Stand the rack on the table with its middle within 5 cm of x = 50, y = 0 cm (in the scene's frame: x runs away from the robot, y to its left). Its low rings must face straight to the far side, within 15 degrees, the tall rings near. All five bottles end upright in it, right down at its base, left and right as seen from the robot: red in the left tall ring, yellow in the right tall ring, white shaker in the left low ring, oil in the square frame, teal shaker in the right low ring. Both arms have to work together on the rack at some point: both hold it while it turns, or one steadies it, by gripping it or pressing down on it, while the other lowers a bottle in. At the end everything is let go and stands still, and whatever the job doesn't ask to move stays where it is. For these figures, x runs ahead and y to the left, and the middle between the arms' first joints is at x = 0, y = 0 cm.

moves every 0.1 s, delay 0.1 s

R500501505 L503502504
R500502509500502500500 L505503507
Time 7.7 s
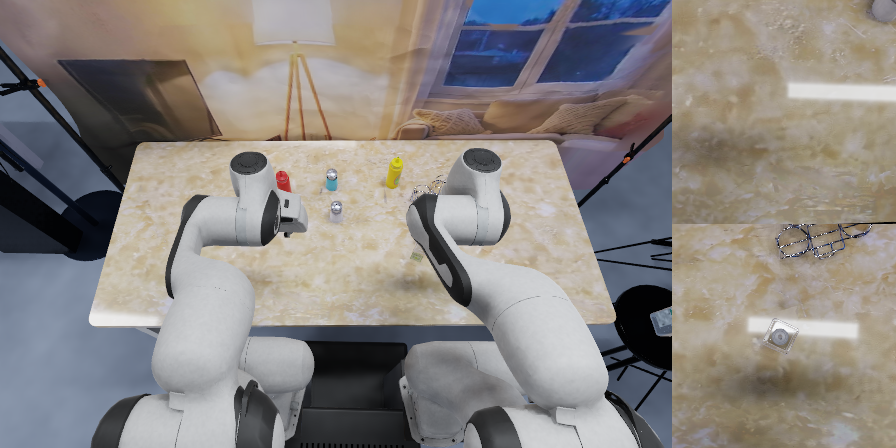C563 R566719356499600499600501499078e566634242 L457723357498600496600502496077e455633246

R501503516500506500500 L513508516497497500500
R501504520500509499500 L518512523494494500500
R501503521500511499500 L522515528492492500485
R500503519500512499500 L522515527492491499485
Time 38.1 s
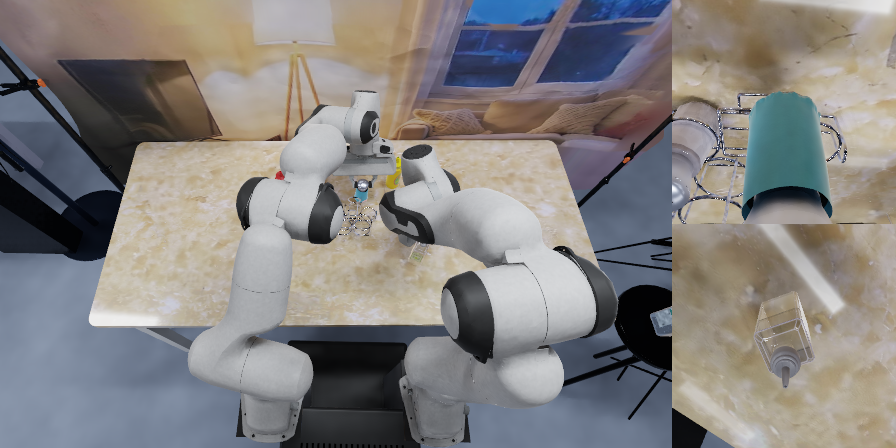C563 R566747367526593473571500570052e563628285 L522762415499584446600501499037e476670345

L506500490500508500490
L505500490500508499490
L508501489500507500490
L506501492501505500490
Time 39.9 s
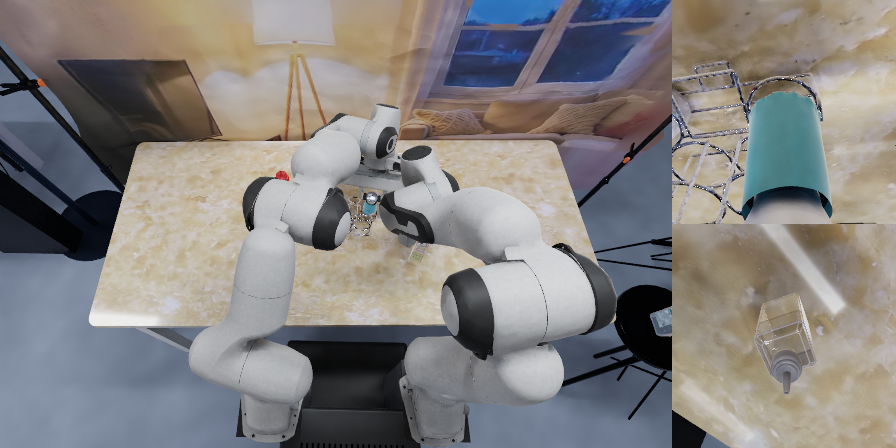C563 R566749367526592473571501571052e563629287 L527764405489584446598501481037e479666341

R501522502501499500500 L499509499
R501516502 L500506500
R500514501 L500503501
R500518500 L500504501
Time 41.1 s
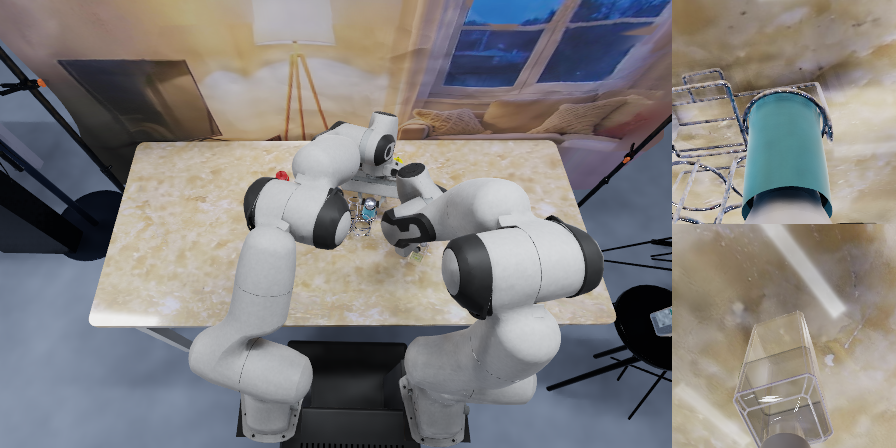C563 R566766368527593473570501572052e566632300 L527770405489584447598501481037e480668342

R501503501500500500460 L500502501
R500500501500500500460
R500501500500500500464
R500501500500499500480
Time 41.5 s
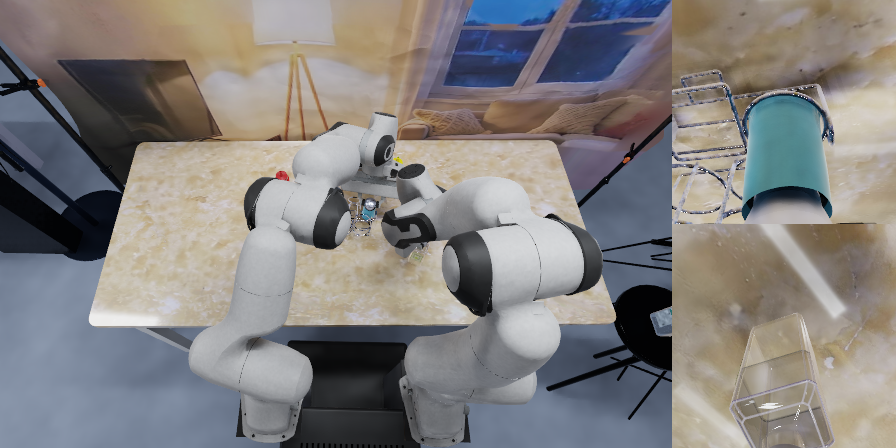C563 R566767368526593473570501572020e566632301 L527771405489584447598501481037e480668342

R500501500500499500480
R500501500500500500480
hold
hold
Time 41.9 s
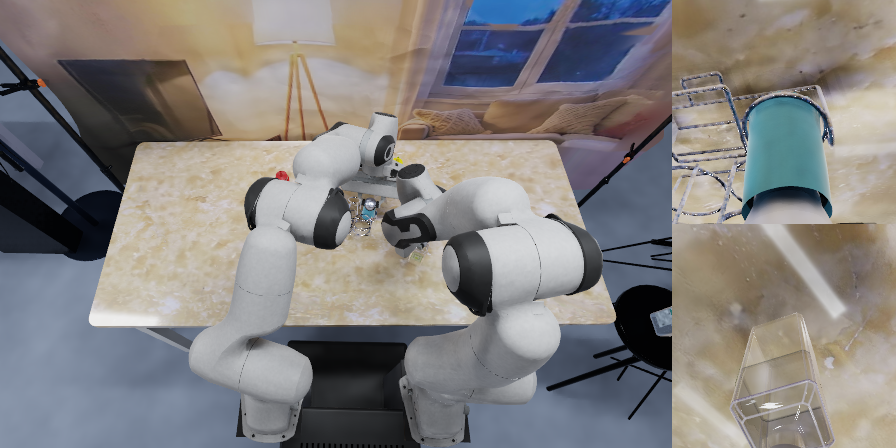C563 R566767368527593473569501572020e566632301 L527771405489584447598501481037e480668342

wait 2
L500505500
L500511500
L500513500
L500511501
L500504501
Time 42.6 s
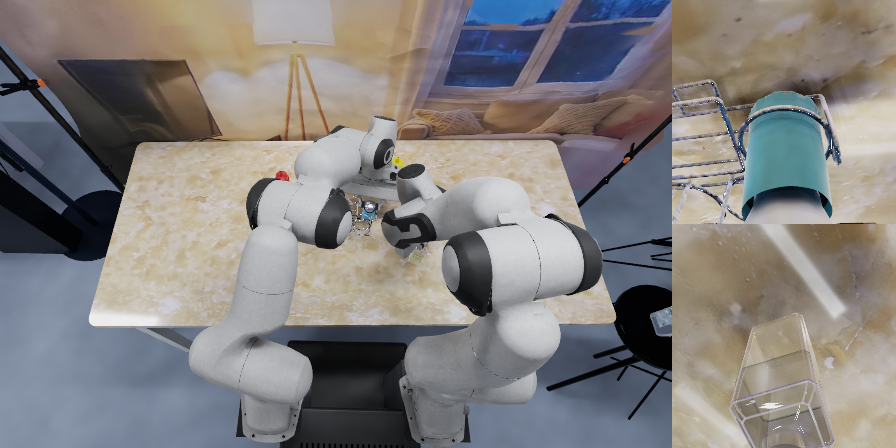C563 R566767368527593473569501572020e566632301 L527775405489584446598501481037e480670343

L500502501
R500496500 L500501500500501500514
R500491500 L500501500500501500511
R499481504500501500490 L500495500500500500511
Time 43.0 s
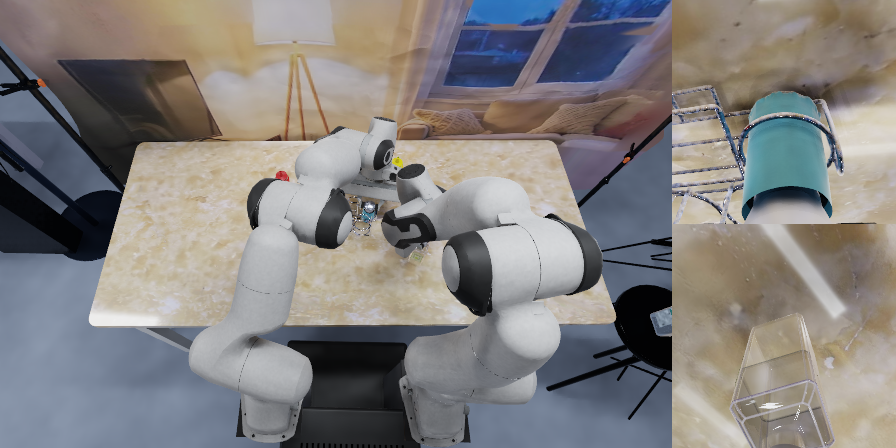C563 R566767368526593473570501572020e566632301 L527776405489584447598501480040e480671344

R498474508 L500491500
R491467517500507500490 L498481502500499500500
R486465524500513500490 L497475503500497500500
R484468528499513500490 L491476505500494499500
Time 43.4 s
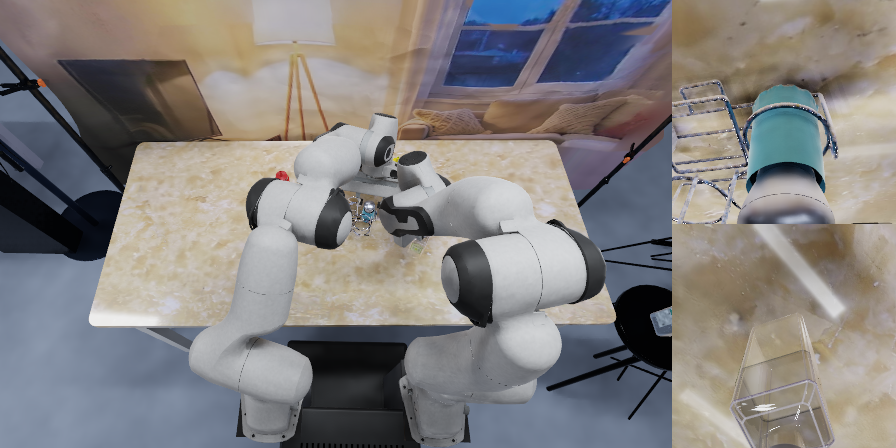C563 R564757373524593473575500566020e565631298 L527771406489584447598501481048e480669343

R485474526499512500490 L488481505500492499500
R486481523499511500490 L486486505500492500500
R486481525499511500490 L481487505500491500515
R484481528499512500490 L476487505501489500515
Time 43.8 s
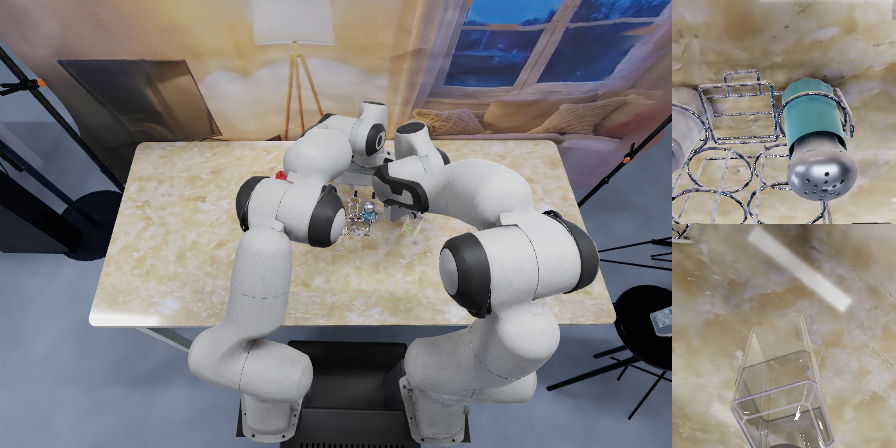C563 R558747384519593469586500552020e565633302 L522764409495584446600501492050e476665341

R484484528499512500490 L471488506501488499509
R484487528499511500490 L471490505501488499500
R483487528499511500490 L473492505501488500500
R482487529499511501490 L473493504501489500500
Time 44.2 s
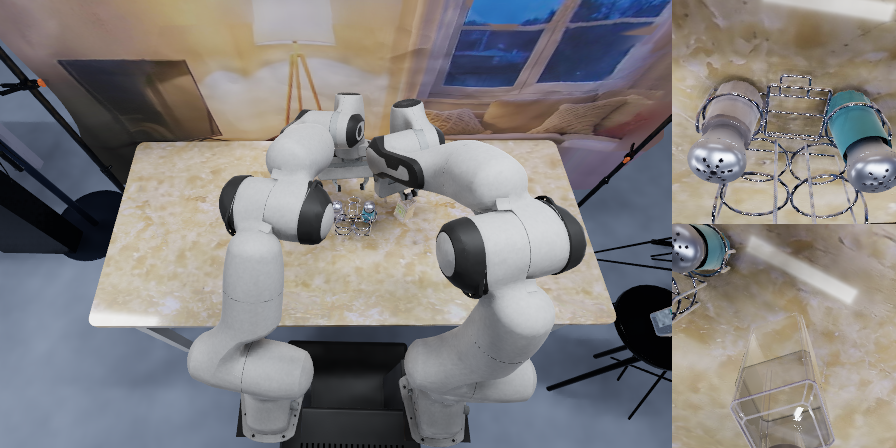C563 R552742396514593466593500536020e565637310 L510759412504585447600501509061e470660340

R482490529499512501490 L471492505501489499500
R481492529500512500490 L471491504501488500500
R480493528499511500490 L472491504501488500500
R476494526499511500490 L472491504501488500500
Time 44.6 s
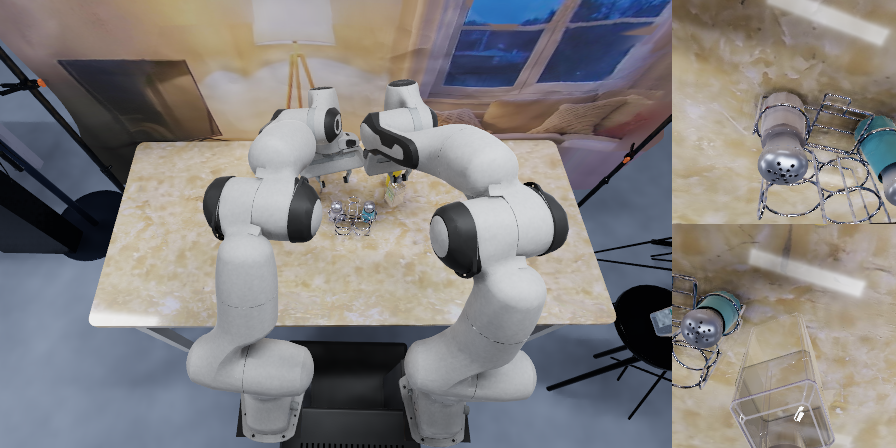C563 R546740407508593464598500520020e565642319 L499756415512586450597501524061e465656338

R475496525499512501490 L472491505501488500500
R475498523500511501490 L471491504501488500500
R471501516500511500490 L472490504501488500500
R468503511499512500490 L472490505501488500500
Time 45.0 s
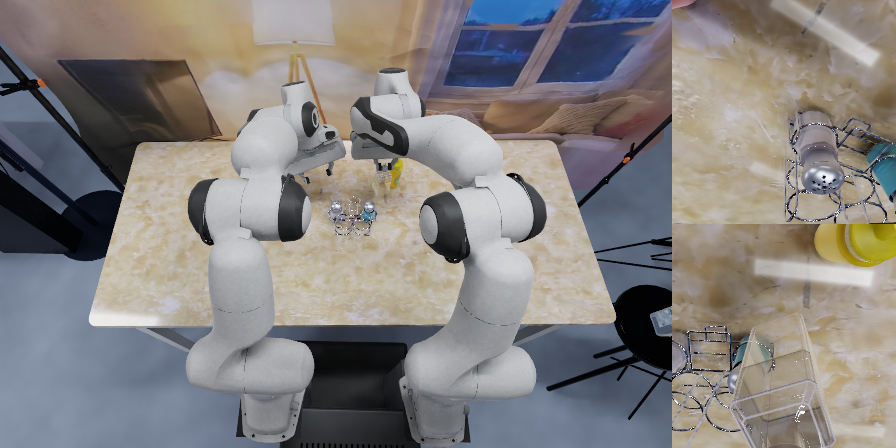C563 R535742419500593463600500501020e563650329 L485751418521586454590501543061e460653335

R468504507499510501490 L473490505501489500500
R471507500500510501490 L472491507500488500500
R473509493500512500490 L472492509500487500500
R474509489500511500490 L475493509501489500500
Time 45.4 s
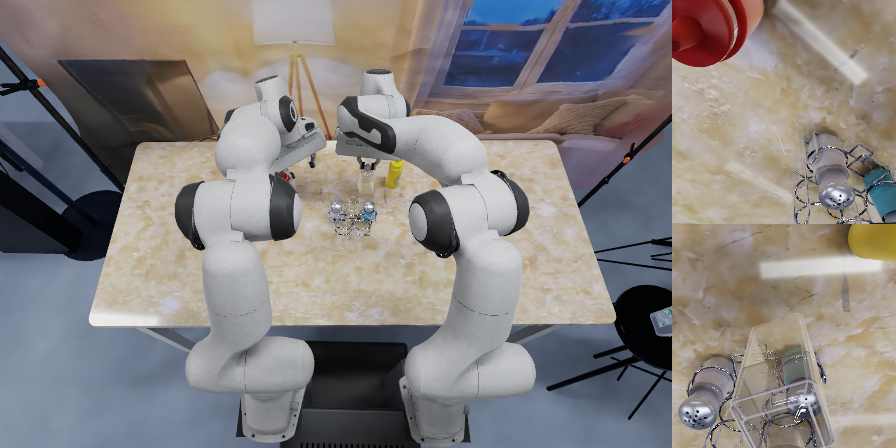C563 R523746421494593463599500484020e560655333 L472747422528587460581501558061e455651334

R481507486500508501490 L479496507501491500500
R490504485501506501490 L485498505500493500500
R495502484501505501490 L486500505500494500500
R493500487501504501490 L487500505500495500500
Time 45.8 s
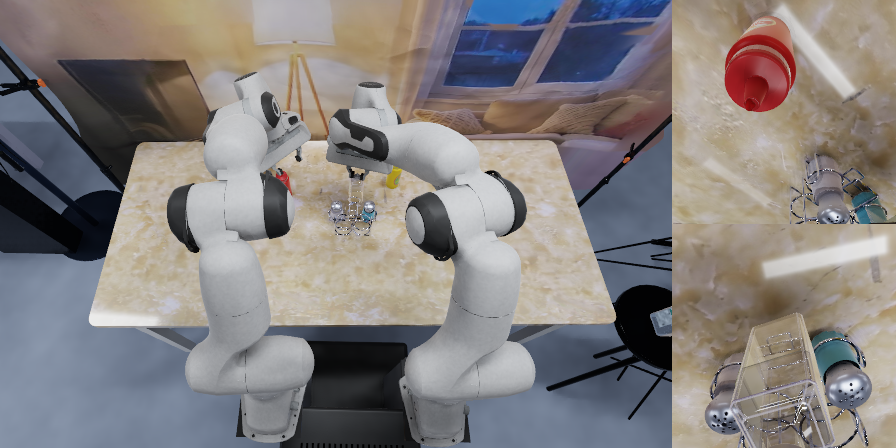C563 R516751416490593464596499472020e558653332 L464746425533587464573500568061e452651334

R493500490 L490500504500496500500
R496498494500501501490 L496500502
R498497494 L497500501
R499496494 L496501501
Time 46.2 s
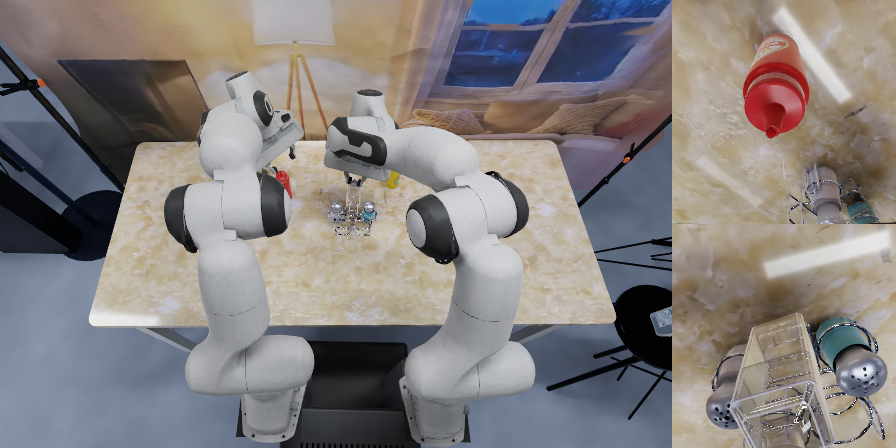C563 R514753413489593464595500469020e558651330 L460746427534588466570500571061e451652334

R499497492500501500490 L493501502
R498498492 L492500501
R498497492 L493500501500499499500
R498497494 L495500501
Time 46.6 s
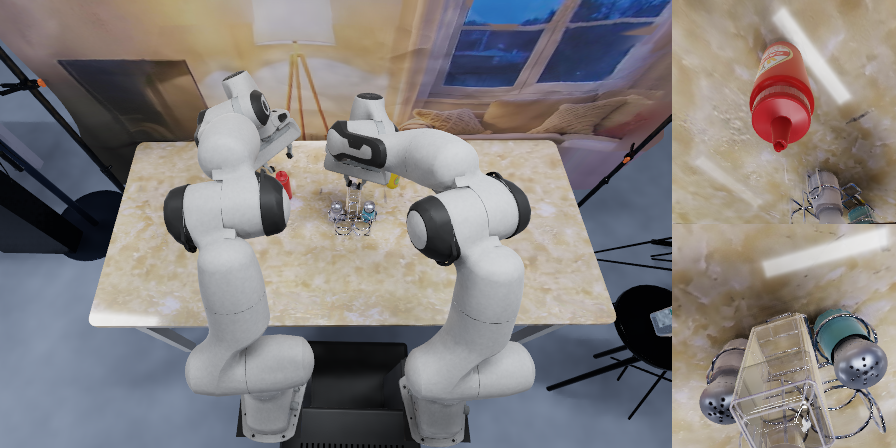C563 R514754410489593464595499468020e558650329 L457746427534588466570500572061e450653335

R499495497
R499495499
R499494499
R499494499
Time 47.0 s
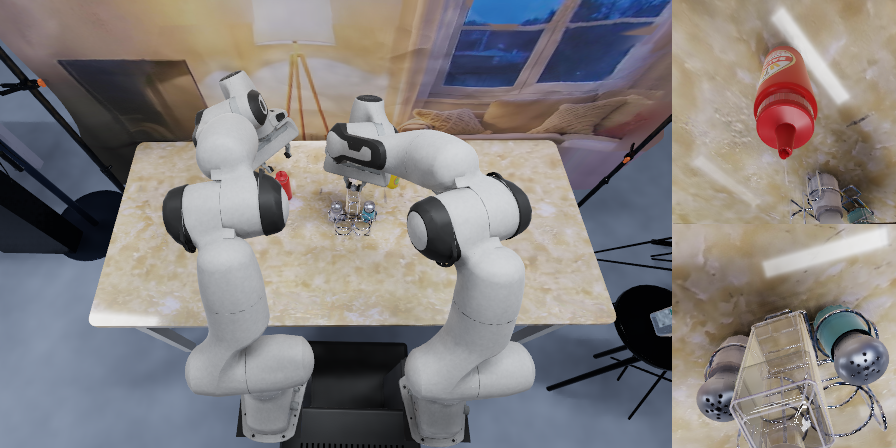C563 R514754409489593464595499468020e558650328 L456746428535587466569500572061e450653335

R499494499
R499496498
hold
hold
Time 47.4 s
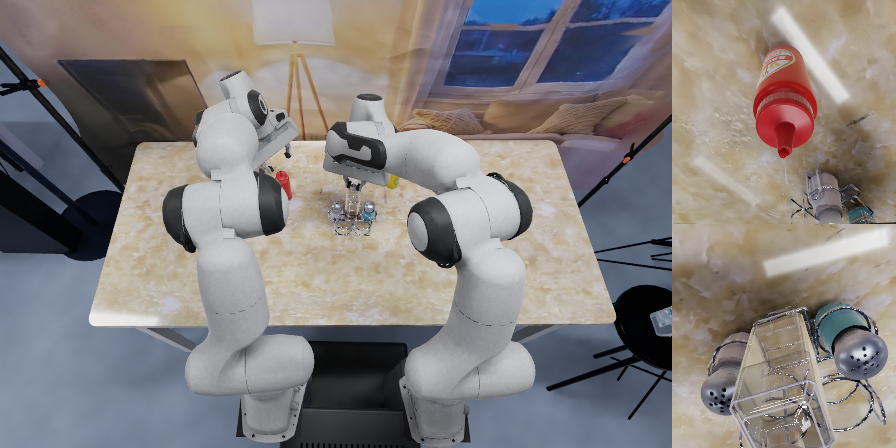C563 R513753409488593464595500468020e558649328 L457746428535587466569500572061e450653335

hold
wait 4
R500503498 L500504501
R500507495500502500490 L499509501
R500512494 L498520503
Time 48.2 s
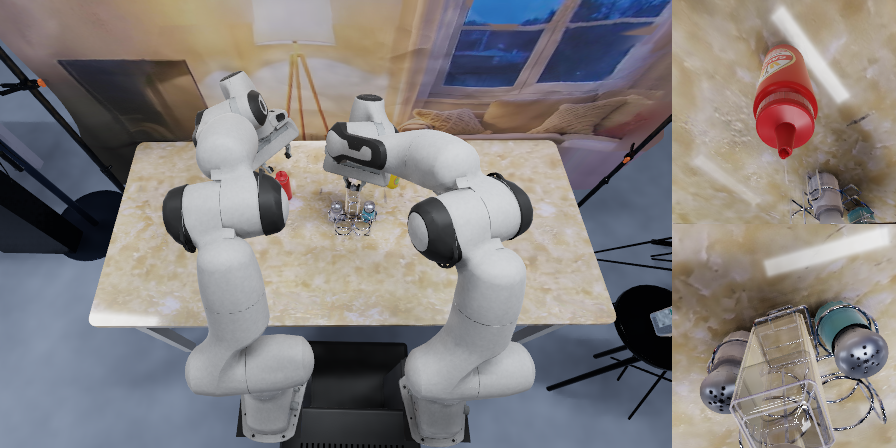C563 R513754408488593464595500468020e558649328 L456747428535587466569500572061e450653336

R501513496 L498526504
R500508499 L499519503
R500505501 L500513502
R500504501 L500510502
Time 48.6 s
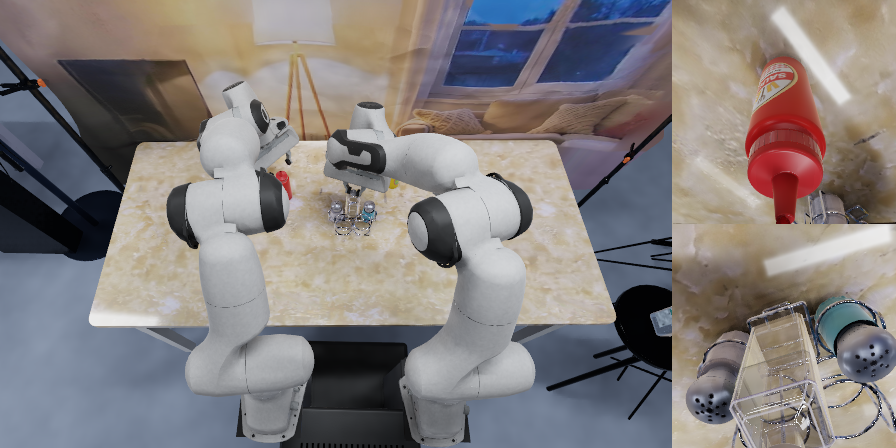C563 R513758407487593465594500467020e558649328 L456756428535587466569500572061e449657339

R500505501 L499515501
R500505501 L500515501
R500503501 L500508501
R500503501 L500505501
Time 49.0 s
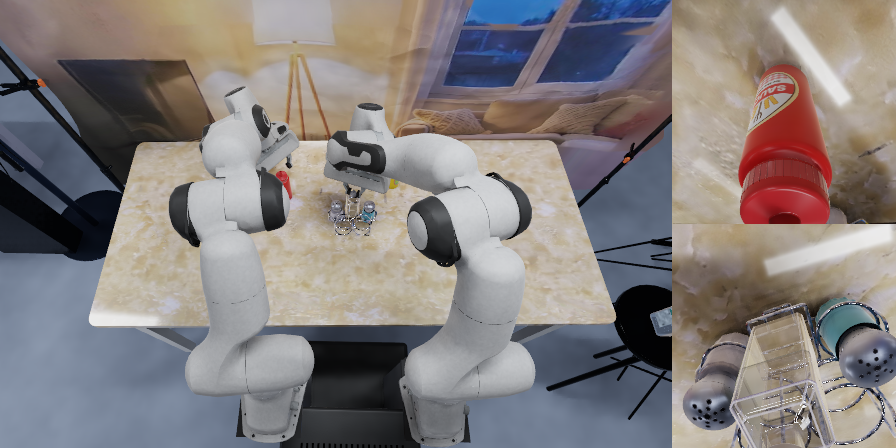C563 R513759407487593465594500466020e558650329 L456761429535587466569500572061e449659340

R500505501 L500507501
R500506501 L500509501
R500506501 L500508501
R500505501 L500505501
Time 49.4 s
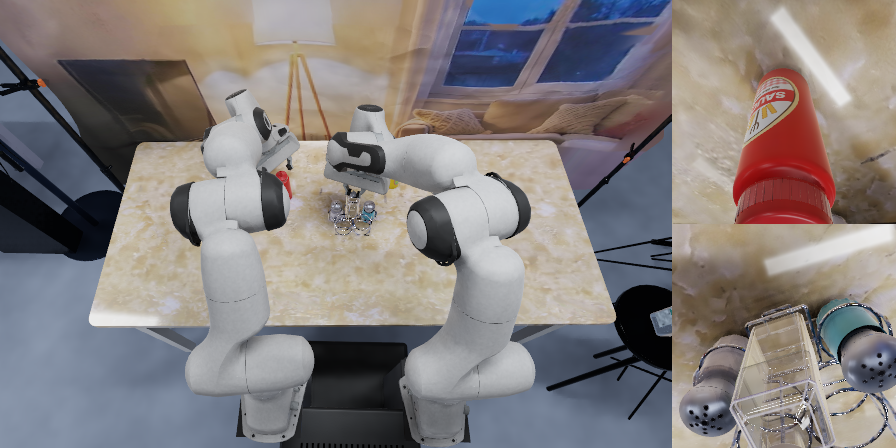C563 R513760407487593465594500466020e558650329 L456764429535587466569500572061e449660341

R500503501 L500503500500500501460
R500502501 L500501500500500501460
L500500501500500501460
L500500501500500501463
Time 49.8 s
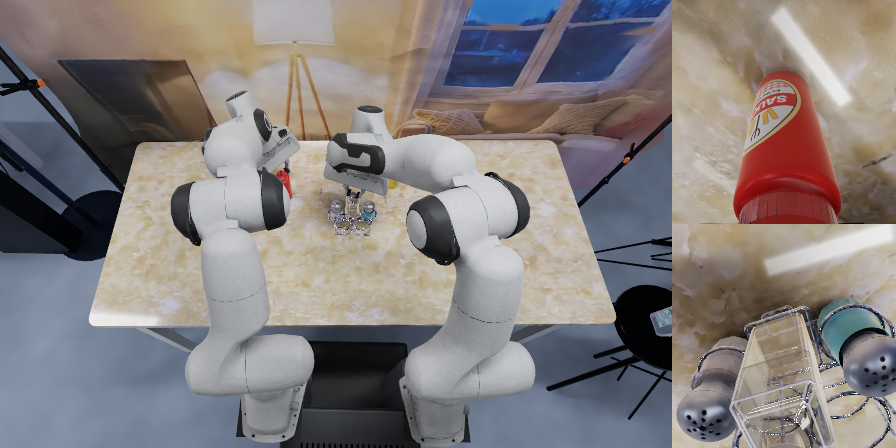C563 R513761407487593465594500466020e558651329 L456765429535587466569500572038e449661342

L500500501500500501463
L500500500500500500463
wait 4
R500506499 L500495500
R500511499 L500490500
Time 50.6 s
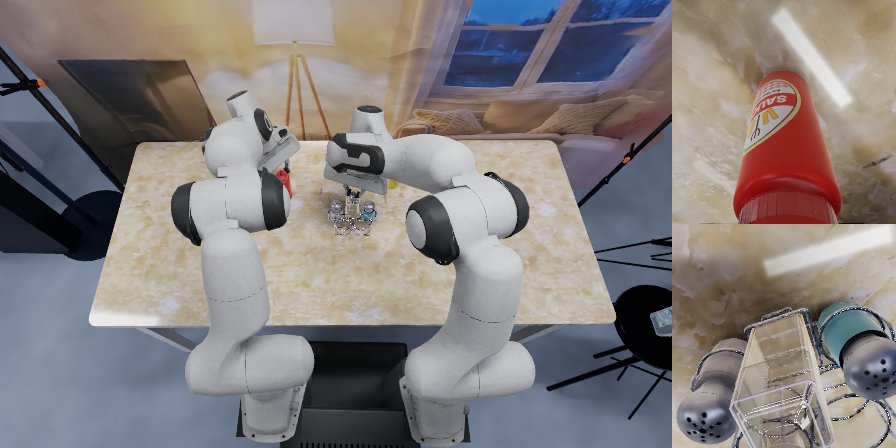C563 R513762407488593465594500467020e557651330 L456765429535587466569500572038e449660341

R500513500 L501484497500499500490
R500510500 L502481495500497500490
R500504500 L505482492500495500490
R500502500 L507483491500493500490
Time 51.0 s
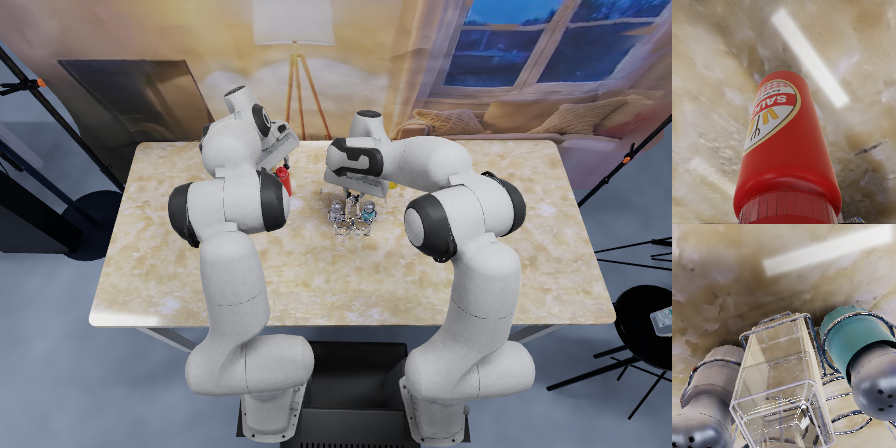C563 R513766407488593465594500467020e557653331 L456758428536587467567500574038e450657339

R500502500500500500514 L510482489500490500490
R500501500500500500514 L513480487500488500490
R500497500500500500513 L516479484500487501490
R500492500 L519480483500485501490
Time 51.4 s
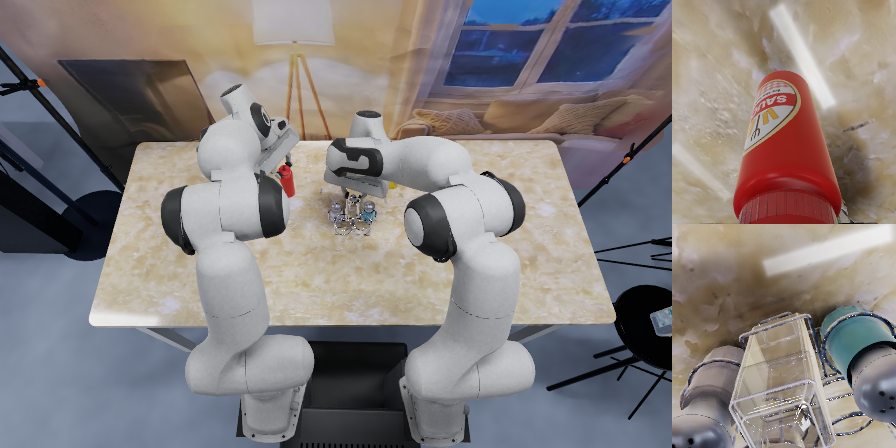C563 R513766407488593465594500467033e557653331 L461750424541587473555500583038e451649332

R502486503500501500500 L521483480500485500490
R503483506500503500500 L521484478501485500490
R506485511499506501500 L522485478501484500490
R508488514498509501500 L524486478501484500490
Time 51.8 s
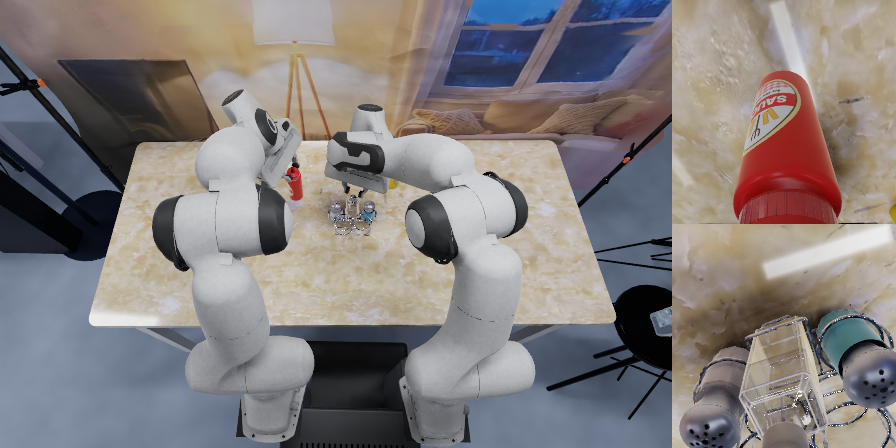C563 R514761409487593465593500464033e558652331 L469743416546587482535500594038e454640320

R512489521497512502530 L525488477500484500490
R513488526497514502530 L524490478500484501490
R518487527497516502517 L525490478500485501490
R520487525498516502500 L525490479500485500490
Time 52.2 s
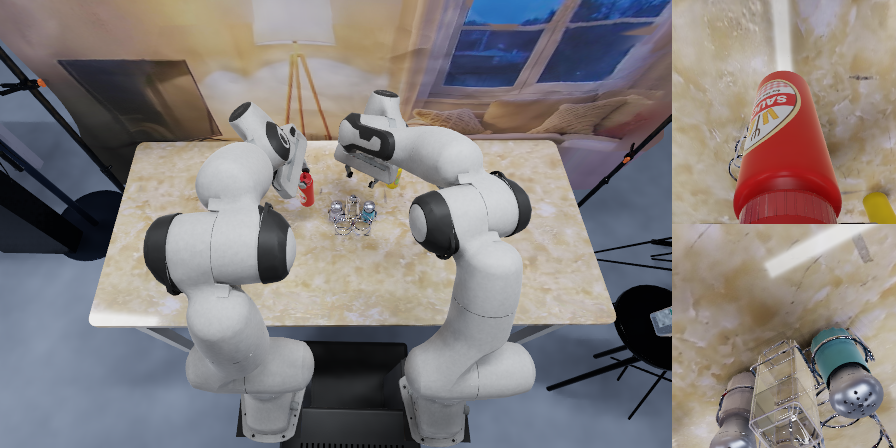C563 R520756418479592466585500447064e560654333 L479738408548587493512501599038e456634307

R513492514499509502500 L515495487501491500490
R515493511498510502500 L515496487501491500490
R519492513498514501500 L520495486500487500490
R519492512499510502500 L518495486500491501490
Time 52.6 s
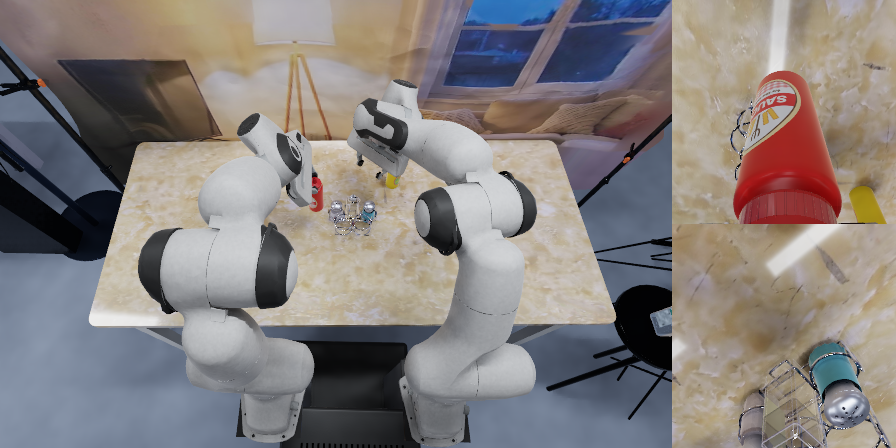C563 R527752425471590469573500432062e563655334 L486735402549587502495501600038e457631298

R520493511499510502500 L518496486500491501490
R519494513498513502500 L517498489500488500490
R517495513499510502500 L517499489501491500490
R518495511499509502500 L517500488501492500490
